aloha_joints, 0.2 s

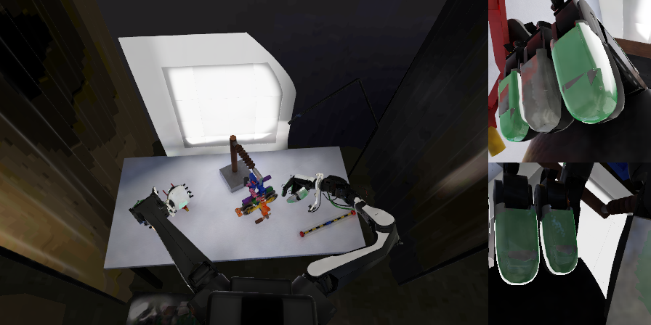R joints -36 -55 81 107 -37 -106, 395 -129 174, -36 92 18, -83 -40 40, 28, tips 45 104 74, 49 50 78, 24 79 11, 36 79 -5, 51 78 -21. L joints 89 -51 75 1 -70 85, 427 389 69, 30 8 -95, 67 -72 15, 55, tips 19 -116 70, 21 -33 73, 16 -78 7, 32 -76 -5, 50 -74 -17. Camera -192 45 1306, 56 2 -83, 3 -100 0
[1.547, -0.883, 1.316, 0.025, -1.221, 1.478, 0.57, 0.019, -0.116, 0.070, 0.021, -0.033, 0.073, 0.016, -0.078, 0.007, 0.032, -0.076, -0.005, 0.050, -0.074, -0.017, -0.635, -0.963, 1.414, 1.869, -0.654, -1.843, 0.29, 0.045, 0.104, 0.074, 0.049, 0.050, 0.078, 0.024, 0.079, 0.011, 0.036, 0.079, -0.005, 0.051, 0.078, -0.021]

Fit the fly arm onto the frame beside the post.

[1.511, -0.848, 1.227, 0.045, -1.242, 1.530, 0.37, 0.019, -0.116, 0.070, 0.020, -0.033, 0.073, 0.016, -0.078, 0.007, 0.032, -0.076, -0.005, 0.050, -0.074, -0.017, -0.701, -0.928, 1.355, 1.917, -0.667, -1.812, 0.35, 0.045, 0.104, 0.074, 0.049, 0.051, 0.078, 0.024, 0.079, 0.011, 0.036, 0.079, -0.005, 0.051, 0.078, -0.021]
